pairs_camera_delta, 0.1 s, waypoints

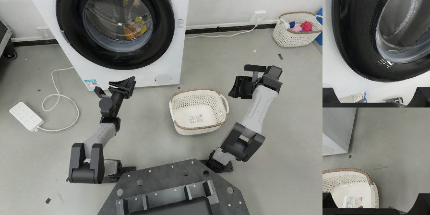R 363 -62 871, -25 -20 95, 97 3 26, 45. L -133 -129 849, 29 -91 29, 5 -28 -96, 45. Camera 950, -2 -51 -86

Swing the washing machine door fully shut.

done
